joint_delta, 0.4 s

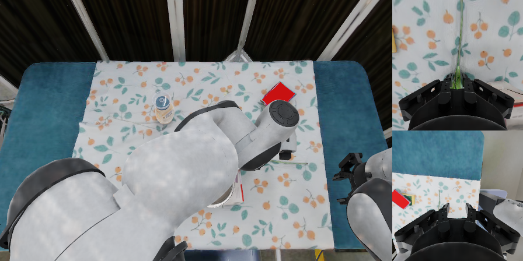R joints 9 -34 -27 -156 -18 123 37, 341 -356 236, 0 0 -100, -100 -8 0, 44. L joints -33 35 -10 -107 9 141 -2, 469 -177 39, -1 1 -100, -100 2 1, 24. Camera 224 -1 843, 37 2 -93, 7 -100 1

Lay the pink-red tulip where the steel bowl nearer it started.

R500500500500500500500501 L498515503502503514496476
